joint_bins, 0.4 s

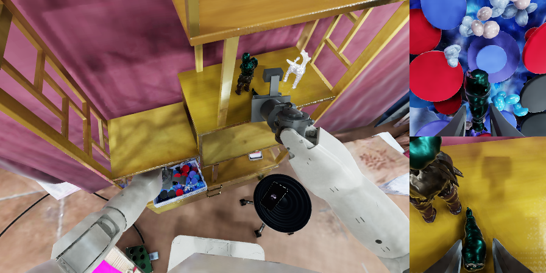R joints -17 -31 39 122 -68 -46 -58, 558 -60 625, 81 16 -57, 21 -98 1, 31. L joints 11 24 -39 -46 -44 6 42, 426 289 45, 6 -5 -100, -100 0 -6, 24. Torso joints -281. Base. Head 6 62. Camera 155 65 1116, 47 5 -88, 10 -99 0

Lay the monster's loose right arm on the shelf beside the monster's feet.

127 128 127 128 125 126 129 97 128 128 127 128 128 128 126 29 128 128 128 128 128 128
